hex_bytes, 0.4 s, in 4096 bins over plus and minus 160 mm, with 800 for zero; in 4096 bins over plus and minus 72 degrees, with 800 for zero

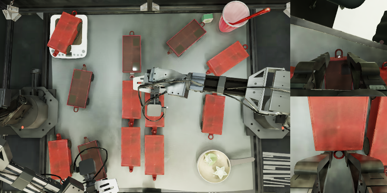R 14 810 101, -1 100 0, -100 -1 0, 20. L -195 784 -279, -15 99 -5, -94 -15 -31, 33. Camera 850, -3 100 7, 100 3 0

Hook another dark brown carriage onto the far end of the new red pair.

800800800800800800FFF7FD80B9518008008005E1
